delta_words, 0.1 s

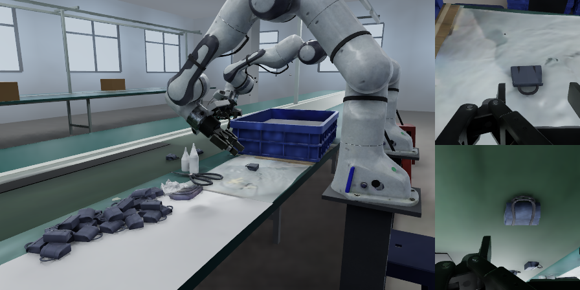R 11 277 1652, -28 75 -60, 90 0 -43, 88. L 76 270 1121, 75 59 -30, -37 0 -93, 66. Camera 335, 0 22 98, 100 0 0

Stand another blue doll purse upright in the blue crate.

R left 1 near 1 tipaway 0 L right 1 down 10 away 2 tipnear 1 ccw 3 tipright 2 close 1
